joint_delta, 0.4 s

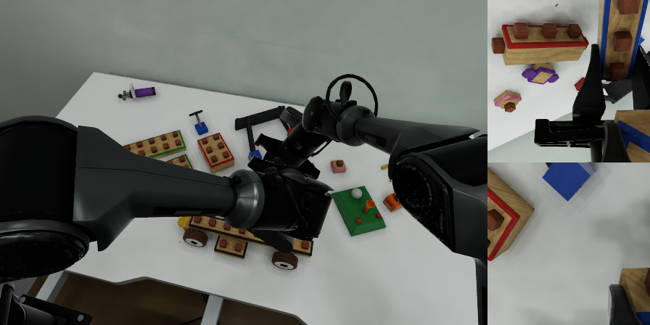R joints 29 136 -95 27 43 21, 395 -10 80, 3 36 -93, -22 -91 -36, 31. L joints -60 122 -80 54 53 106, 327 -32 169, 66 12 -74, 24 90 35, 31. Camera 21 -22 643, 56 12 -82, 21 -98 0

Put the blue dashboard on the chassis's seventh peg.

R499505485508518497469 L501500492474525512469
